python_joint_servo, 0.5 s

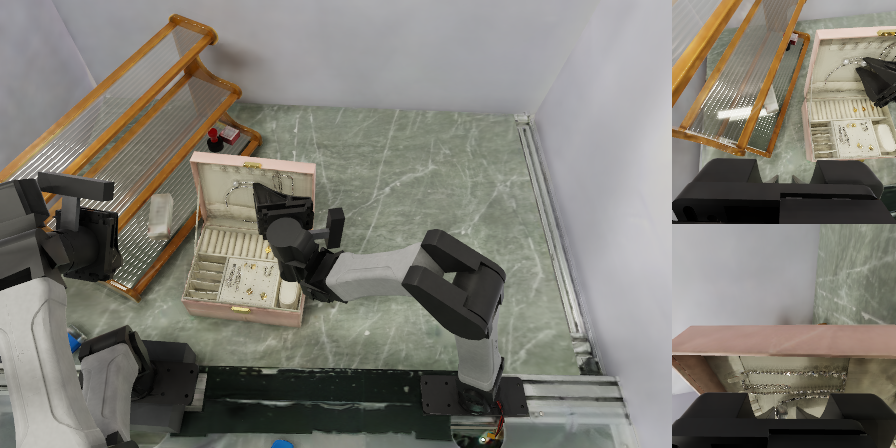R joints 63 111 60 41 49 102, 333 121 179, 97 23 -11, -13 6 -99, 24. L joints 28 38 49 -68 21 28, 147 326 239, 62 -11 -77, -16 -99 1, 16. Camera -183 -2 922, 52 -3 -85, 1 -100 4
right.servo_j([1.095, 1.929, 1.048, 0.708, 0.857, 1.788])
right.gripper.move(0.024)
left.servo_j([0.495, 0.661, 0.862, -1.179, 0.372, 0.486])
left.gripper.move(0.016)

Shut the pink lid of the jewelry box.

right.servo_j([1.168, 1.850, 0.970, 0.729, 0.910, 1.743])
right.gripper.move(0.059)
